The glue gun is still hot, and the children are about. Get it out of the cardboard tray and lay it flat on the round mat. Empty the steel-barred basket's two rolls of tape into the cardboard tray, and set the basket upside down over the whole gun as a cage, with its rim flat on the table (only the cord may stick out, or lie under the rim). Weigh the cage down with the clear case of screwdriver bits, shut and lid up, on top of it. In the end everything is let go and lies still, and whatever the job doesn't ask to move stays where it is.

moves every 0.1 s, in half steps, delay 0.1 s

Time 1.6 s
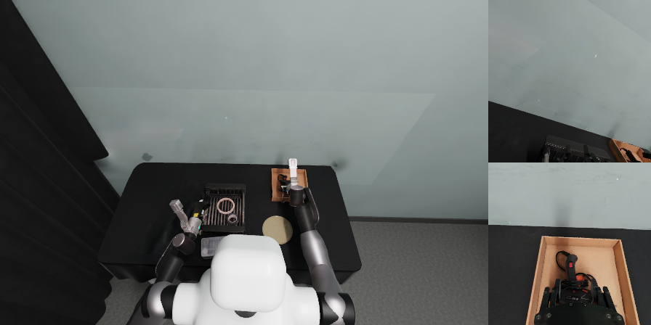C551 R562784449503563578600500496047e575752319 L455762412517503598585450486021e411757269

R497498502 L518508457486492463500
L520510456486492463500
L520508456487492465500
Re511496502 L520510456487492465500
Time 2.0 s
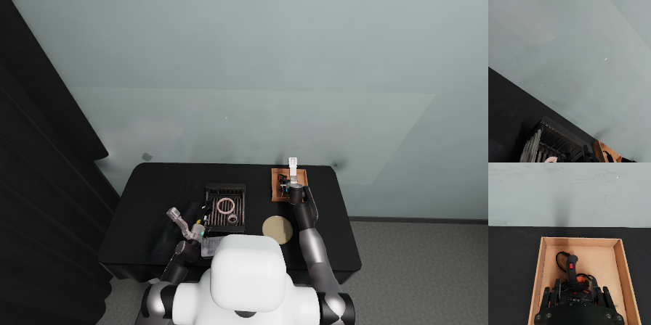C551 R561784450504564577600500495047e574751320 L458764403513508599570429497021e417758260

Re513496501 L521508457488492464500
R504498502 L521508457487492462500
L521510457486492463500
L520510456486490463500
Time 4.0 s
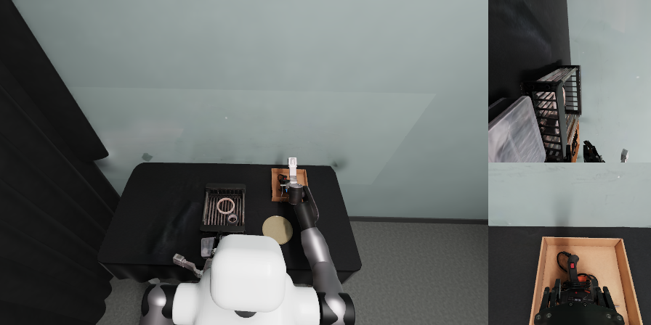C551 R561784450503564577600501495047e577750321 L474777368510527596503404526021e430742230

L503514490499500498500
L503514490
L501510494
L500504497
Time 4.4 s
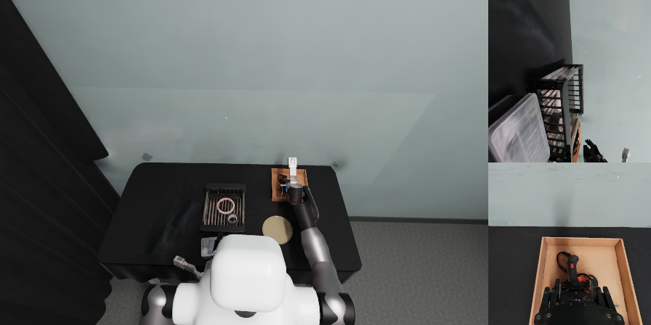C551 R561784450504564577600501495047e577750321 L474779366510527596502404527021e430742229

hold
hold
R501506504
R500512510
R499528523
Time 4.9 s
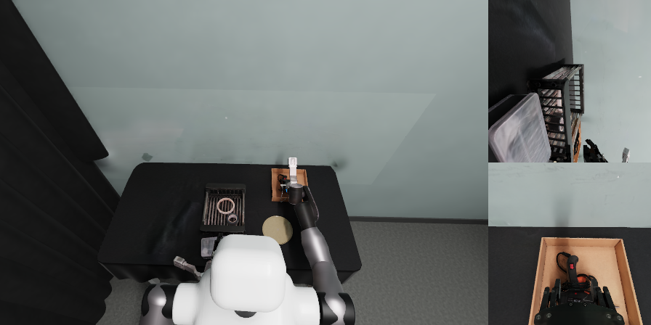C551 R561784450504564577600501495047e577749322 L474779366510527596502404527021e430741229

R498540534
R496550535
R498550534
R497546527
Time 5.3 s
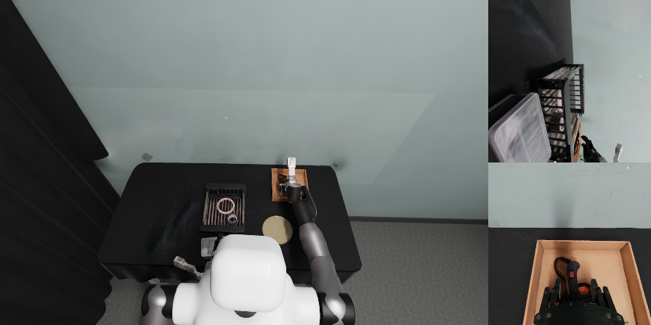C551 R562794458504564577600501495047e574745327 L475779366510527596502404527021e430741229

R498538521
R496530515
R495524511
R495516506
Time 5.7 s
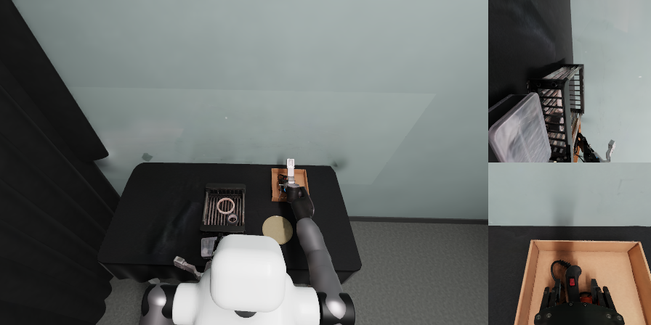C551 R562800461504564577600501494047e571742331 L475779366510527596502404527021e430741229

R495510504
R497506502502498499460
R496504501500498500460
R494502499500498500466
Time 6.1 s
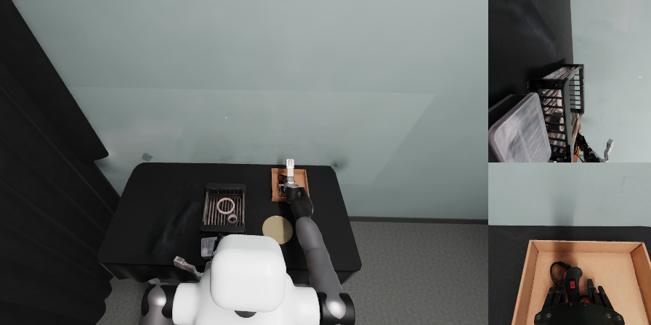C551 R562801462504564577600501495030e570741332 L475779366510527596502404527021e430741229

R496502498500500500477
R496502498500500500477
R496502498500500500477
R496502498
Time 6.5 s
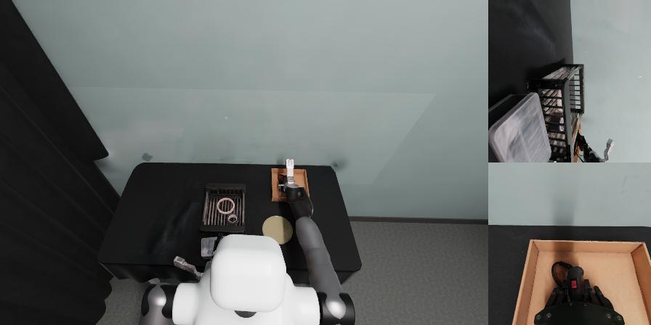C551 R562801462504563577600500495025e570741332 L475779366510527596502404527021e430741229

hold
hold
hold
R497494500
R499486498
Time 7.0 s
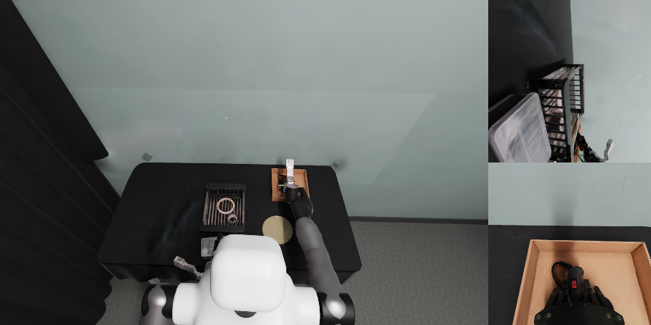C551 R561801462504563577600500495025e570741332 L475779366510527596502404527021e430741229

R500464500
R507444502e526496498
R507422502e532498494
R508416494
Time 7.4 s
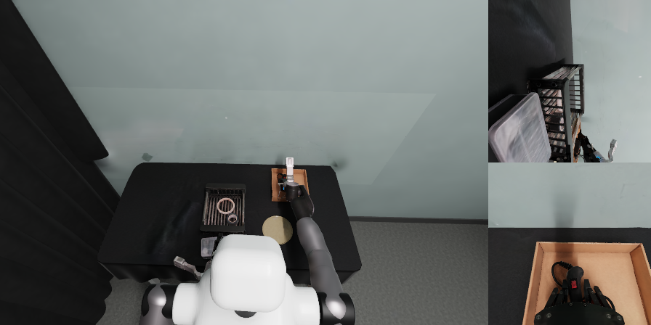C551 R561794460503565576600501495025e573742330 L475779366510527596502404527021e430741229

R504414485
R503418478
R504436482
R503454488
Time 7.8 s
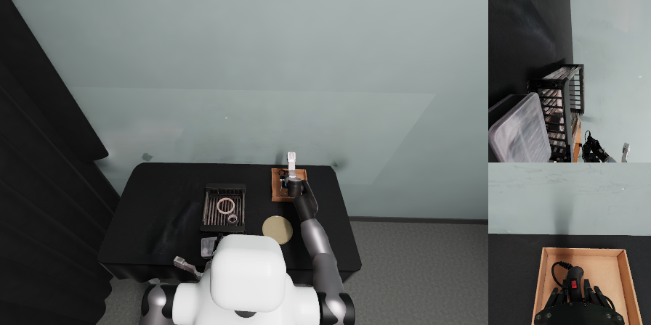C551 R560781457503564576600500495025e577744328 L475779366510527596502404527021e430741229

R505476494
R507488500
R507492502
R507492502
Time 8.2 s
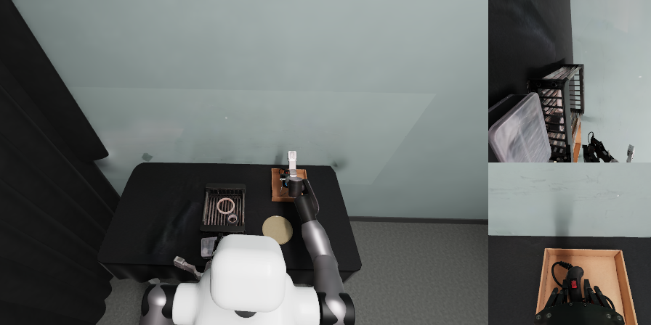C551 R560778455503564577600501495025e578745326 L475779366510527596502404527021e430741229

R505492504
R505492504
R505494504
R504494502
R501496502
hold
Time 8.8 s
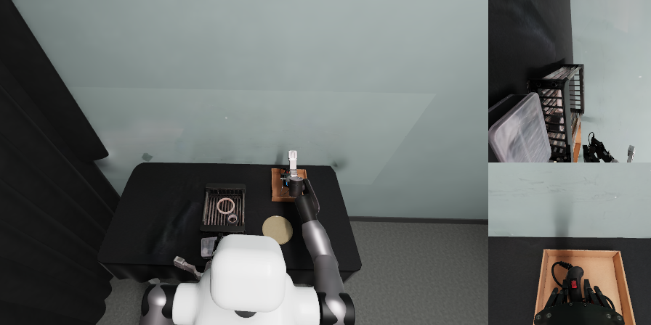C551 R561777455504564577600500495025e578745326 L475779366510527596502404527021e430741229

hold
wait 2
R493502488500496500490
R487502472500492500490
R479508451497484500490
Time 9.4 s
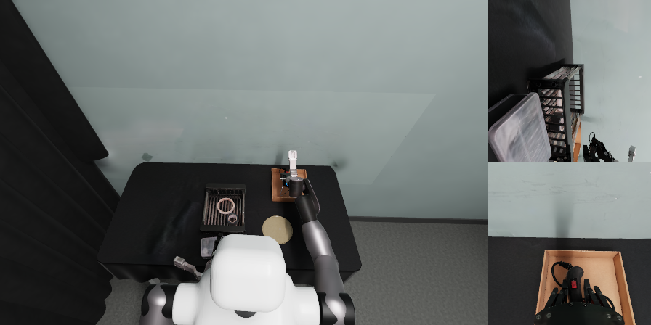C551 R560776454502563577600501497025e579745325 L475779366510527596502404527021e430741229

R473510436497480500490
R475510439499482498490
R474510437500482500490
R470510432500480500490
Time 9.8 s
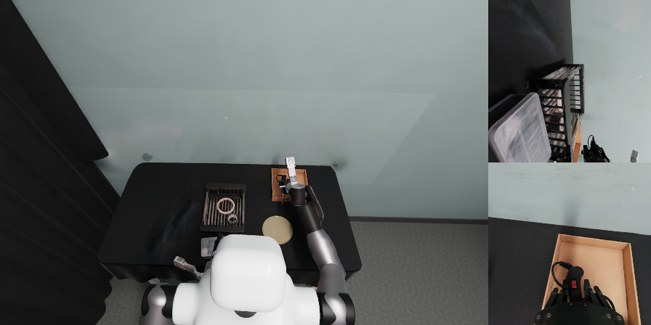C551 R555777443493564577600501509025e585749317 L475779366510527596502404527021e430741229

R471512427499480498490
R481512450499486498490e539498469
R481512450499490498490e536498468
R479510441500490497490
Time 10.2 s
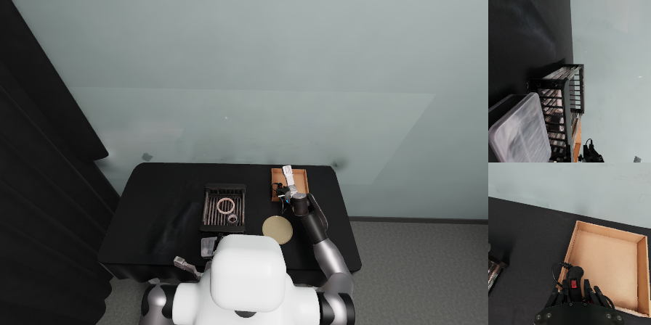C551 R549778431484564575598501520025e592751309 L475779366510527596502404527021e430741229

R468514429500486500490
R478514449498490501490
R479516451
R475518442
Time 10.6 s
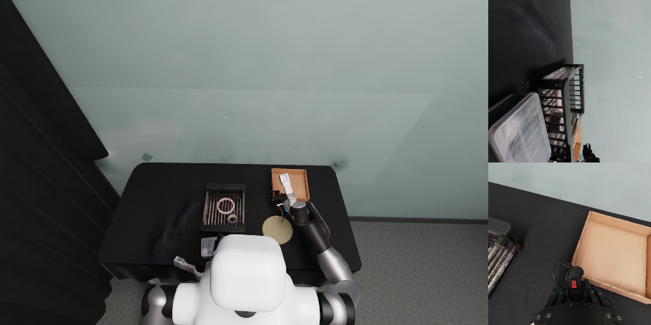C551 R545780421479564574596500527025e597752302 L475779366510527596502404527021e430741229

R468524429e513508453
R476516451500498500490e516500471
R479518451
R475520442
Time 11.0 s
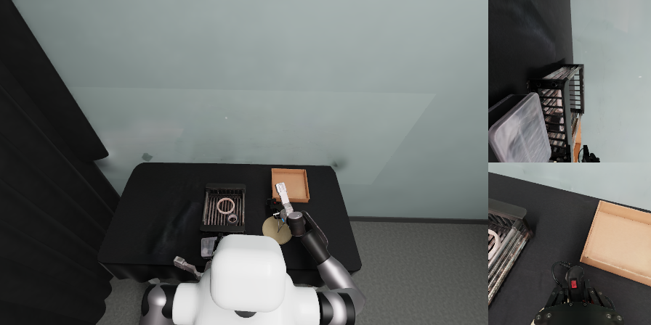C551 R540783410479563574596500527024e598754294 L475779366510527596502404527021e430741229

R467526428
R477518452
R481528457
R481540454
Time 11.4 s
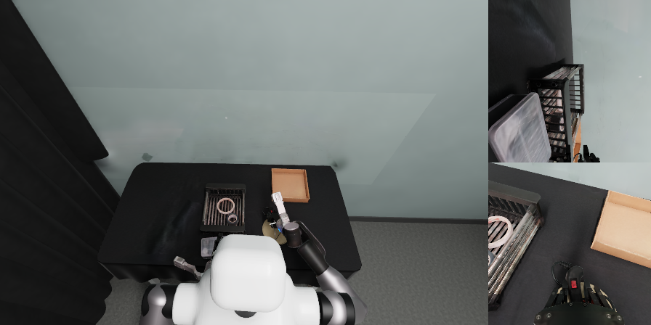C551 R535786400479563575596500527024e598756287 L475779366510527596502404527021e430741229

R480542455
R488546474
R496554488
R499556488
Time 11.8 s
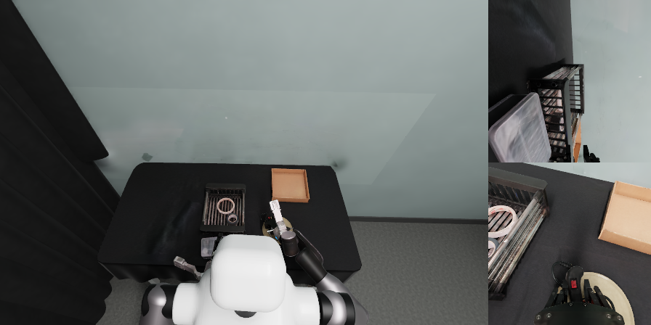C551 R533795394479563575596500527024e598756283 L475779366510527596502404527021e430741229

R501544492
R500526497
R500518497
R499510496
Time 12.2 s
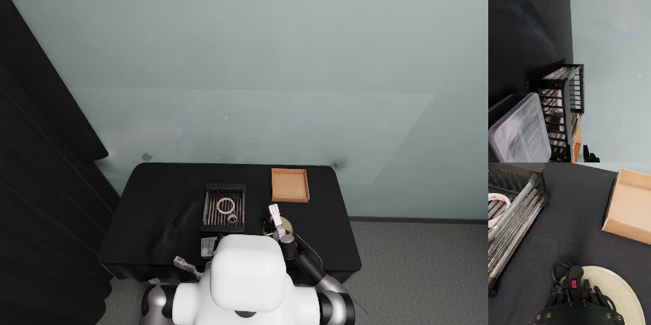C551 R533801394479564574596500527024e598756282 L475779366510527596502404527021e430741229

R499508496
R498506497498498501525
R498506497497498500525
R500506497499500498522
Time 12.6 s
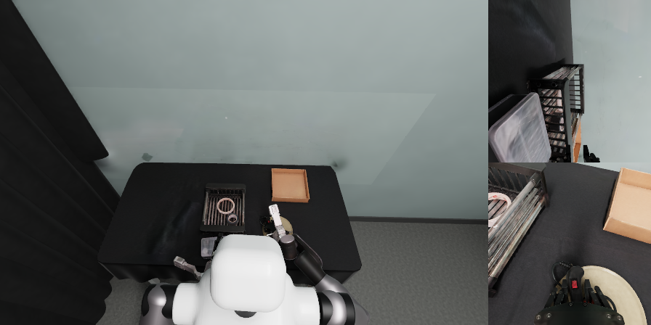C551 R532801394478564574596500528035e598756282 L475779366510527596502404527021e430741229

R500506497500500500505
R499504496
R500504497
hold
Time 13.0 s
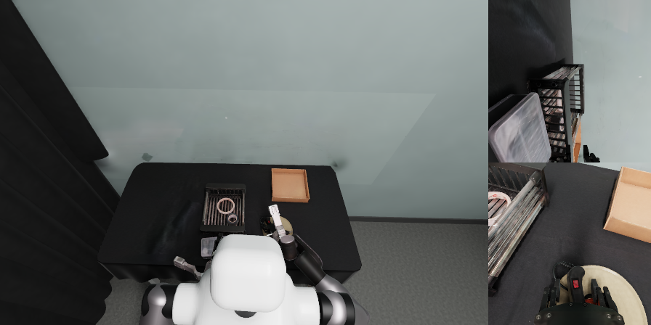C551 R532801393478564574596500528048e598756282 L475779366510527596502404527021e430741229

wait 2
R500494497
R502486496
R501466494
R499450496
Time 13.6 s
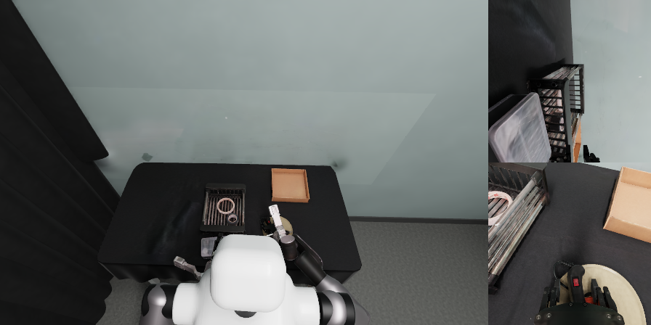C551 R533799392478564573596500528048e598756282 L475779366510527596502404527021e430741229

R487432502499496498500
R476422505497494500500
R453412520497490500480
R435418526496486498480
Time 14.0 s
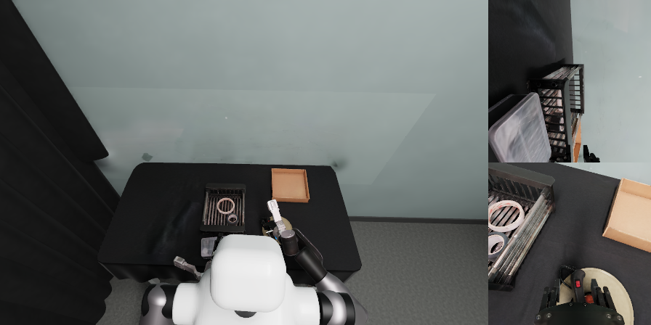C551 R530789392477567570595499531045e597756285 L475779366510527596502404527021e430741229

R424434528497486500487e461502583
R423454524497486500500e466494579
R433470520496486495500
R429474518496488498500
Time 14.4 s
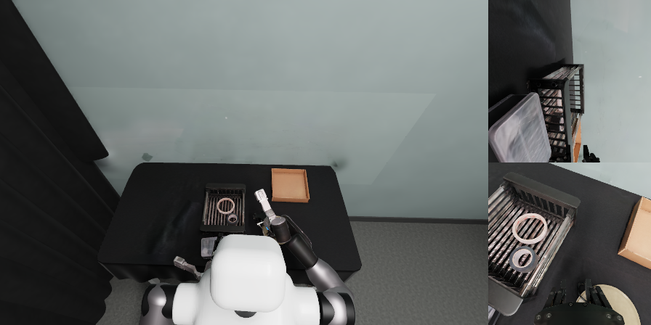C551 R516779396472571565591499541029e589757299 L475779366510527596502404527021e430741229

R423480517494488499500e461486566
R422484515494488499500e469478570
R428486520498488497500
R424492518496488498500
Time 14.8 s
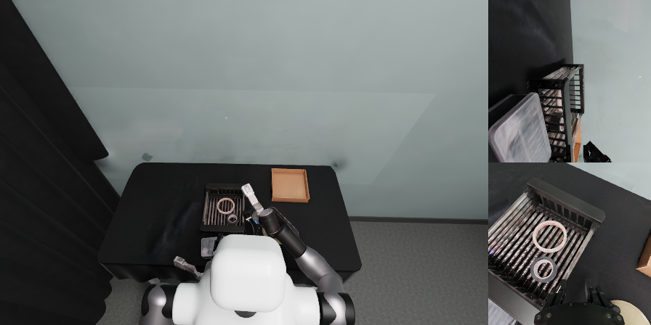C551 R502776398468574559588499548029e581755311 L475779366510527596502404527021e430741229

R432498512496490498500
R434502511496490498500e479468555
R434506511496490498500e484460559
R446502517499492496500
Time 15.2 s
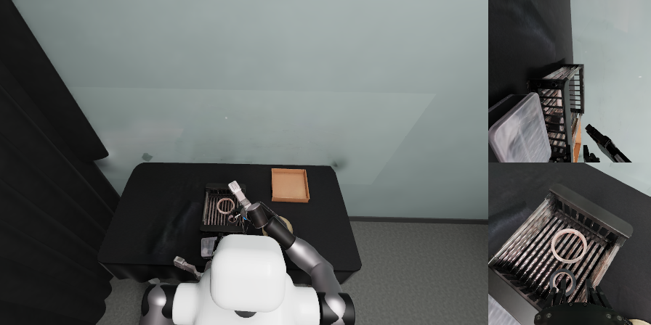C551 R489777400465577554584500554029e573751320 L475779366510527596502404527021e430741229

R451502511497494500500
R457502509497494500500e487468537
R467500509e498462538
R477498509500496497500
